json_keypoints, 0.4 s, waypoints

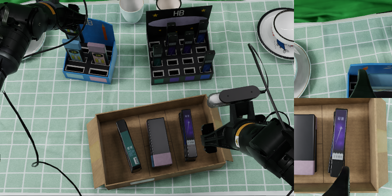R 219 -163 172, 37 10 -92, 20 -98 -3, 81. L 497 207 211, 64 -10 -76, -14 -99 1, 45. Camera 4 -2 851, 39 2 -92, 1 -100 -1
{"right": {"points": [174.8, -175.3, 282.3, 209.5, -113.7, 173.1, 229.5, -212.5, 170.2]}, "left": {"points": [419.9, 219.1, 302.6, 492.6, 175.3, 211.8, 501.5, 239.6, 211.2]}}

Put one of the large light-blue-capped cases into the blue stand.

{"right": {"points": [169.8, -177.5, 282.7, 200.7, -110.6, 175.1, 221.8, -210.0, 167.7]}, "left": {"points": [419.4, 218.0, 275.4, 497.5, 196.1, 186.4, 500.4, 215.9, 186.4]}}
